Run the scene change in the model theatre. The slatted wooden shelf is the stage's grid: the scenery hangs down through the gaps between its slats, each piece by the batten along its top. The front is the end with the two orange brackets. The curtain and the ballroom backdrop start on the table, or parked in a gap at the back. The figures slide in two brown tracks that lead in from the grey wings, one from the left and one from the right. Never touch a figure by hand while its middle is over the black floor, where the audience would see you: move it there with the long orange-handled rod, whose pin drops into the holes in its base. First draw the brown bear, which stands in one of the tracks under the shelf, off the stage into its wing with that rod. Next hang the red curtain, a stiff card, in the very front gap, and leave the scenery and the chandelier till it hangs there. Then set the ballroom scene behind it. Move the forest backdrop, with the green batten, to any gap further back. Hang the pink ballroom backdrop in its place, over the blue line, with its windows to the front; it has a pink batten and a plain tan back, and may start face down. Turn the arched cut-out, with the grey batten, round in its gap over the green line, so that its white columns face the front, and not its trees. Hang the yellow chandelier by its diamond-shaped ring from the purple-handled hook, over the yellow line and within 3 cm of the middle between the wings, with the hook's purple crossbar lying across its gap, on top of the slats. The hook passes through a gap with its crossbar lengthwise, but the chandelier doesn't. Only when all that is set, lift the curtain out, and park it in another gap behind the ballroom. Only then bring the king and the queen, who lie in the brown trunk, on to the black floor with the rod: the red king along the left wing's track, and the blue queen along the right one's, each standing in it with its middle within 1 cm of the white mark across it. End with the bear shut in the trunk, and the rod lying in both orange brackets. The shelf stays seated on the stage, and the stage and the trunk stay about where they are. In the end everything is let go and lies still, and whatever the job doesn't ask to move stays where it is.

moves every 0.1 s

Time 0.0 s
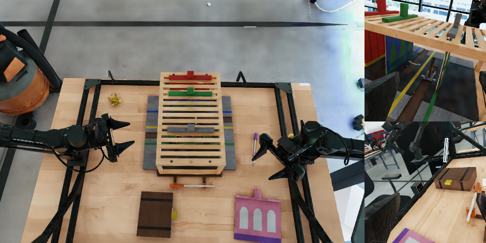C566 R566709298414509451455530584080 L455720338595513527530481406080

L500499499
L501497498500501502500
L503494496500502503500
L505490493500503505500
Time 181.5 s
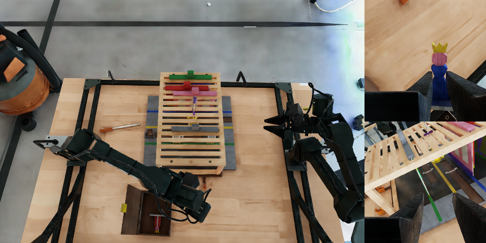C566 R576710341410537523535531589030 L511735272543589484574455450014

L507503499502502497500
L515504498504506493500
L523507497506509490500
L529509497507511487500
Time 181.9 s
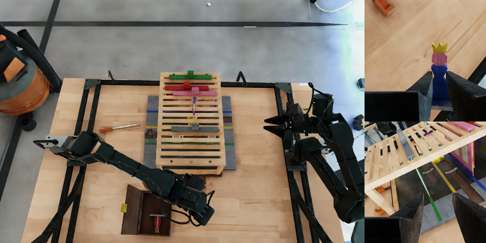C566 R576710341410537523535531589030 L518737271550585484564451441014

L533509497509512484500
L536510497511513482500
L538510497513513481500
L539510498515513480500
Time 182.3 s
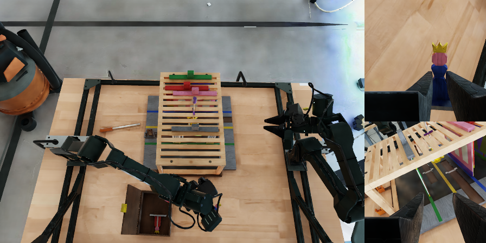C566 R576710341410537523535531589030 L532742269567573484539448424014

L538509499517513479500
L536508501518512479500
L533506503519510479500
L530506504519508479500
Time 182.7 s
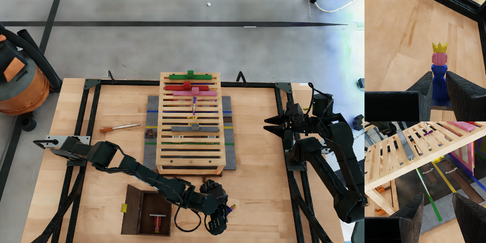C566 R576710341410537523535531589030 L546745269583555487510462408014

L526506504519506481500
L521506506519505483500
L518503507518503484500
L514502506516502485500
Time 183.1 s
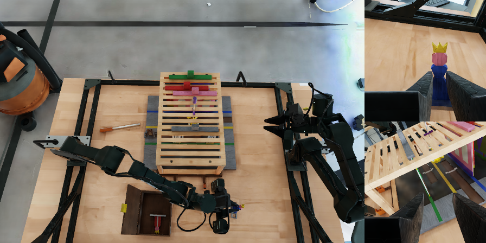C566 R576710341410537523535531589030 L555747272593536491496484401014

L510503507514501488500
L507501505511501490500
L504501504508500493500
L502501503505500496500
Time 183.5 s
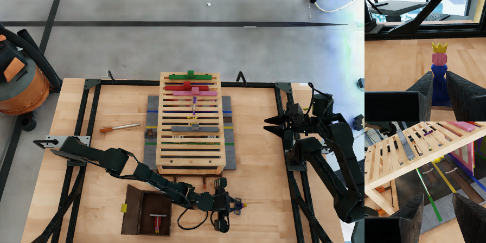C566 R576710341410537523535531589030 L557748274597525494494499400014

L501500502
hold
hold
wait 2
L500503500500500500508
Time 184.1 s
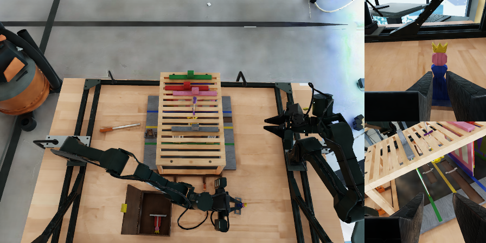C566 R576710341410537523535531589030 L557748274597524494494500400014

L500505500
L500507500
L500506500
L500505500
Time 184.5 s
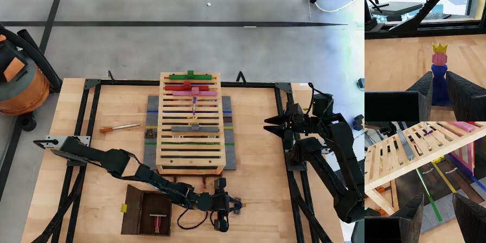C566 R576710341410537523535531589030 L557751274597525494494500400014

L500506500
L500505500
L499506499
L500505499
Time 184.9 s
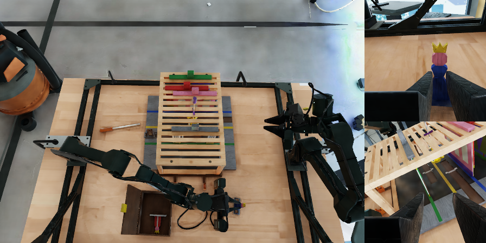C566 R576710341410537523535531589030 L557752274597524494494500400014

L500505499
L500504500
L498502500
L497502499
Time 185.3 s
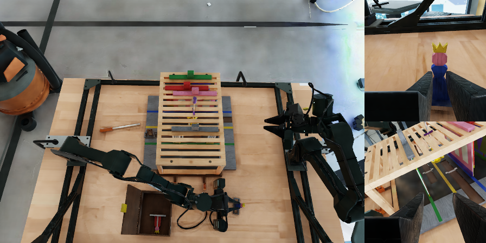C566 R576710341410537523535531589030 L557754274597524494494500400014

L496504500
L497502500
L498503500501499501526
L499502499501500501526
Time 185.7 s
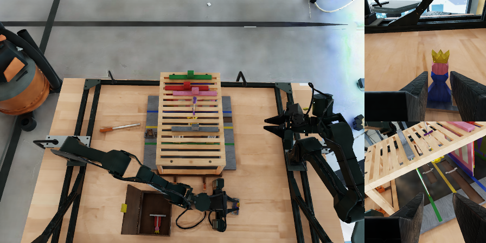C566 R576710341410537523535531589030 L556755274597525494494500400029

L500501499500500500517
hold
hold
hold
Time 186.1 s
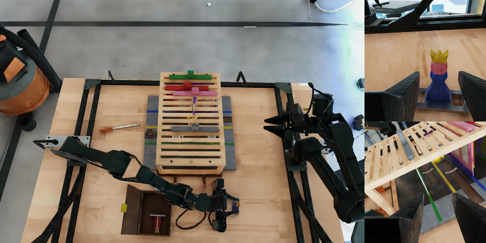C566 R576710341410537523535531589030 L556754274597524494494501400039

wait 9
L496495500
L492490500
L490489501
L490488501
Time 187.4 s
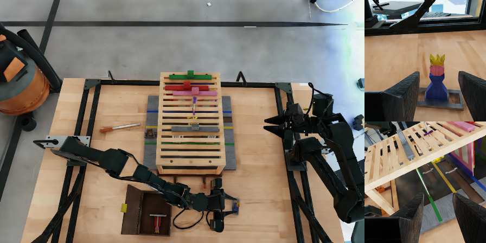C566 R576710341410537523535531589030 L553751274597525494494501400039

L493493501
L497496501
hold
hold
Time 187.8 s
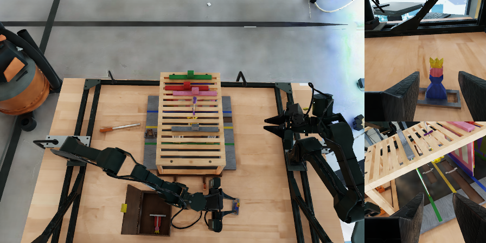C566 R576710341410537523535531589030 L552750274597524494494501400039

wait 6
L500501498501501501500
L499500498502501503500
L496501496504501504500
L493501494507501506500
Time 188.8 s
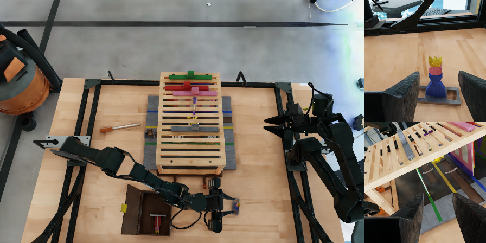C566 R576710341410537523535531588030 L551750273596529494493504400039

L491502492510502508500
L488502493512503510500
L484501492514504511500
L480501492515505513500
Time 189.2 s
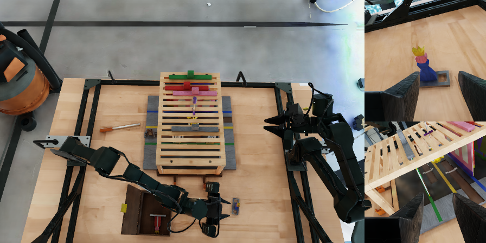C566 R576710341410537523535531588030 L545751270590542496486519403039

L477501492517505514500
L474500493518506514500
L470498495518507515500
L467497497519508516500
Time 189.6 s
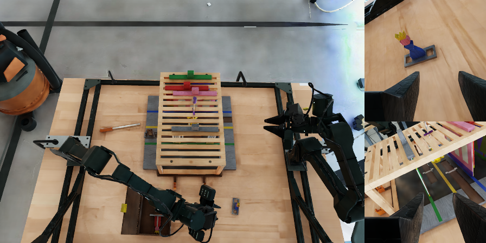C566 R576710341410537523535531588030 L534750268580560500471538412039

L464494499519509516500
L462492502520509515500
L460491503519510515500
L461490506519510515500
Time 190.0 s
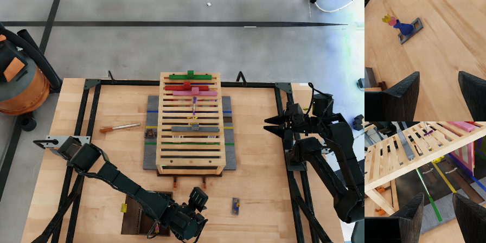C566 R576710341410537523535531589030 L519746269566574508451551430039

L461488507518510515500
L462487509517510514500
L464485511516509512500
L466487511515509511500
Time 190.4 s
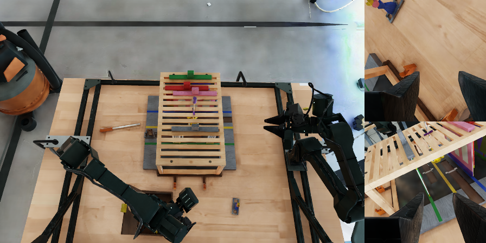C566 R576710341410537523535531589030 L504740273554582518433555450039

L470487511513508510500
L474489509511507509500
L479490508509505508500
L485492506506504505500
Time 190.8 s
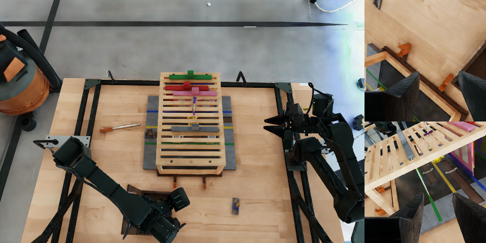C566 R576710341410537523535531589030 L494736276546585526423552464039

L492495504503503503500
L497498502
hold
hold
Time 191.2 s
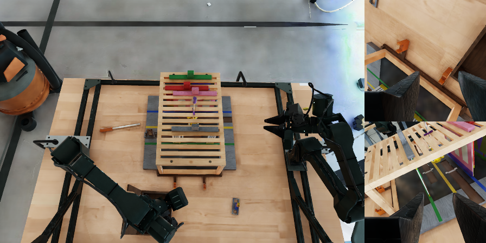C566 R576710341410537523535531589030 L493735277545585527421552467039

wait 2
L499503497500501503500
L495510490500506510500
L491520480499513520500
L485525474497518527500
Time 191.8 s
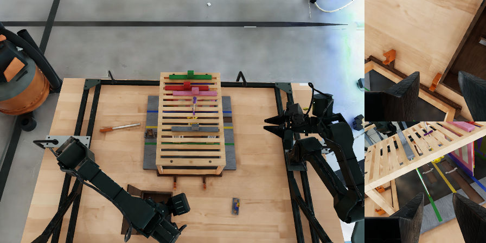C566 R576710341410537523535531589030 L490739272531593521410536475039

L479527472495519531500
L476524472493518531500
L475520475492517529500
L478515480492513523500
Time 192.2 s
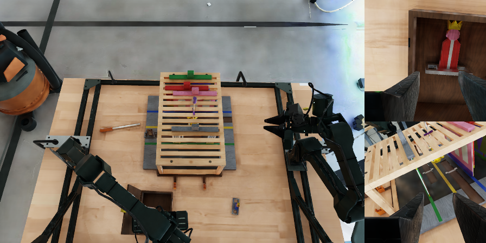C566 R576710341410537523535531589030 L480748262494599509400494496039

L486508488495508514500
L494503494498503506500
L498501498
hold
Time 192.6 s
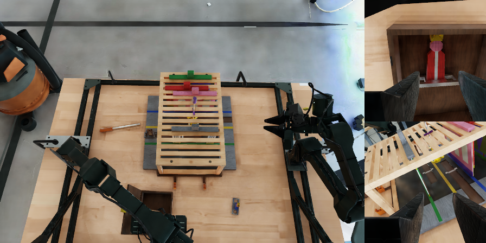C566 R576710341410537523535531589030 L478750260486599507401486501039

hold
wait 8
L499506501501500501494
L499512502501500502494
L498515502502500502500
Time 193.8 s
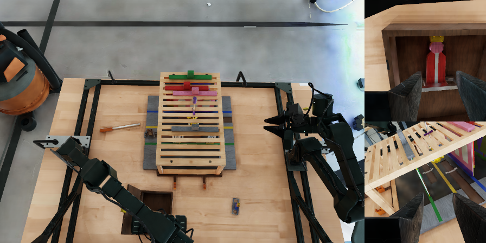C566 R576710341410537523535531589030 L477753261484598508401484501034

L499511501
L499510501
L499511501
L499512501
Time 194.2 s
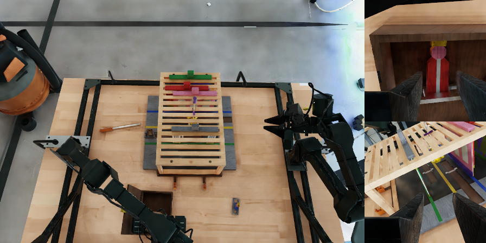C566 R576710341410537523535531589030 L477757261483598509401483501033

L500511500
L500506500500500500494
L500501500500499500494
L500500500500499500489
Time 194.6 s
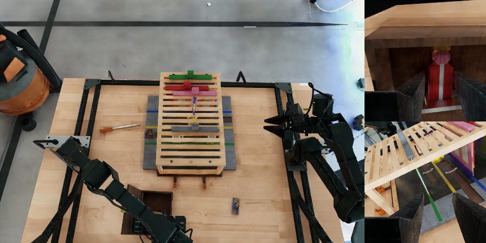C566 R576710341410537523535531589030 L477760261483598509401483501027

L501500501500500500489
L500500500500500500489
L500499500500500500489
L500499500500500500494
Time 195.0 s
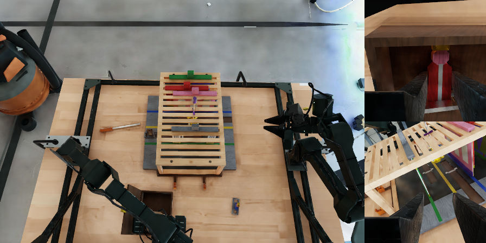C566 R576710341410537523535531589030 L477760261483598509401483500023

L500499499500500500494
L500494500500500500494
L501488500500500499504
L501485500
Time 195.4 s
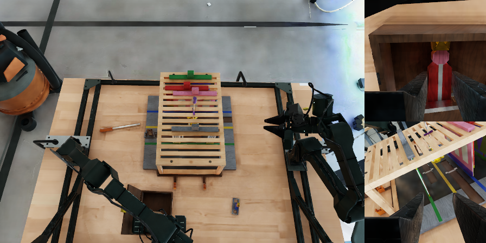C566 R576710341410537523535531589030 L477757261484598509401483500023

L502486499499500499500
L501487499
L501486499499500499500
L502485500499500498500
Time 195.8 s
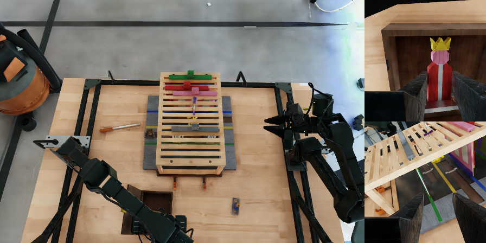C566 R576710341410537523535531589030 L477752261484598508401484501023

L501487500
L501493500
L500498500
hold
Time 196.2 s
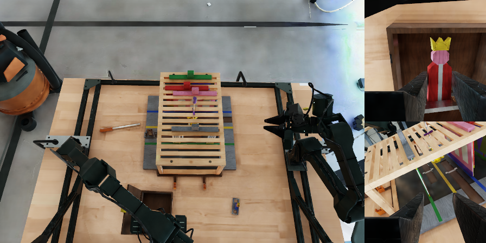C566 R576710341410537523535531589030 L478749260485599507401485501023

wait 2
L501495504499496499500
L502482516498487499500
L501465531496475499500
L498453544494465498500
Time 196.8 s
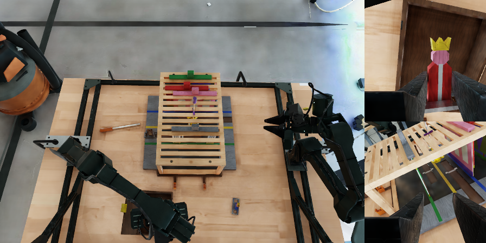C566 R576710341410537523535531589030 L478739268487599501403487478023

L492449550493460498500
L487452551493459498500
L483459546493462499500
L482469535494469500500
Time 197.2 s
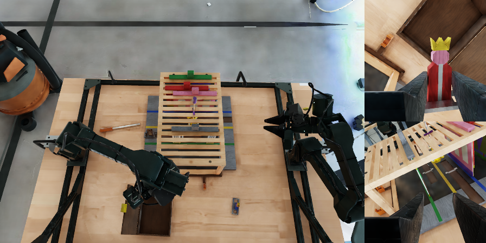C566 R576710341410537523535531589030 L474721287493599487428486432023

L487482521496481500500
L494493509499492500500
L498499502
hold
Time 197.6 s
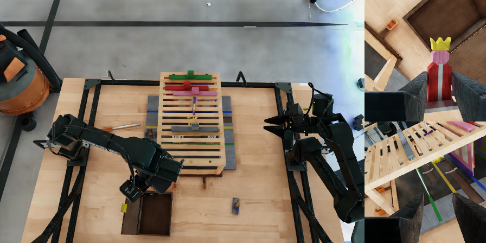C566 R576710341410537523535531589030 L472718291495599484436485425023

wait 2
L500499501
L498500502502497499500
L496501505504494498500
L494503508506491497500
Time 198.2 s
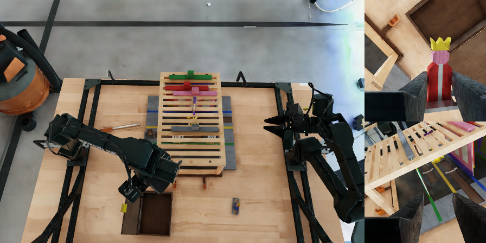C566 R576710341410537523535531589030 L471718292498599488440489421023

L492503511508489495500
L491504513510486493500
L490505515511483491500
L488505517510481489500
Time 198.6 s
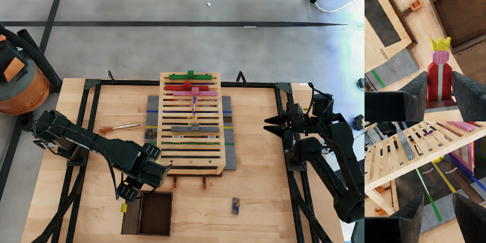C566 R576710341410537523535531589030 L467719297510599502457506410023

L487505519510480487500
L487505520509479485500
L487505522508478483500
L487504523507477481500
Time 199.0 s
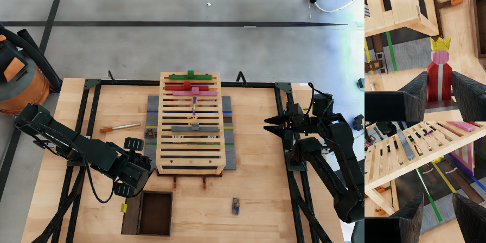C566 R576710341410537523535531589030 L462721306529594520488525404023

L487504524505476479500
L487505524504477478500
L487505523502479478500
L487504523500480477500
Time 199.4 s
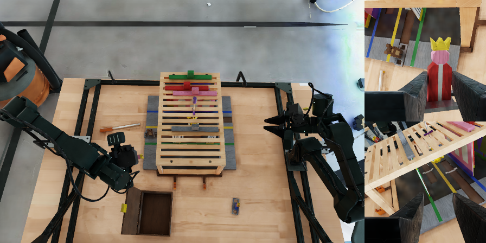C566 R576710341410537523535531589030 L457722315548580536525527407023

L487504522499482477500
L488504520498483477500
L490503518497485478500
L491504516497488481500
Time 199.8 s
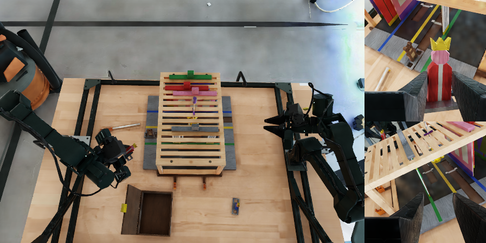C566 R576710341410537523535531589030 L453723323562564546552512415023

L492504513497490484500
L493503511497492487500
L494502509498494490500
L497501505499497494500
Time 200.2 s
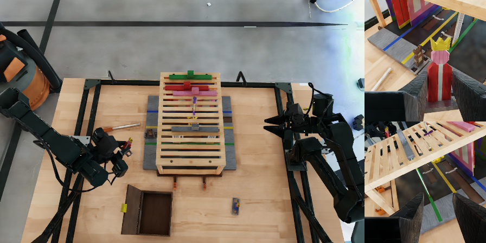C566 R576710341410537523535531589030 L451724327567554550561499420023

L499501502
hold
hold
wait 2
L500502500500499500500
